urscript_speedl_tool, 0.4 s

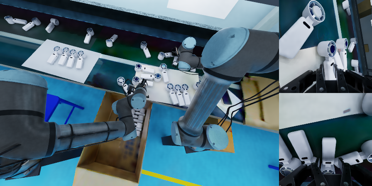R 386 717 703, 16 87 47, -95 0 33, 58. L 66 721 411, 13 68 73, 30 -72 62, 34. Camera 769, 6 90 42, 100 -6 0

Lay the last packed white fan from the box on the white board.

speedl(in_tool([0.081, 0.027, -0.180, 0.02, 0.00, 0.03]), a=5) # right
rq_move(159) # right
speedl(in_tool([0.143, 0.003, -0.161, 0.42, -0.20, -0.08]), a=5) # left
rq_move(0) # left
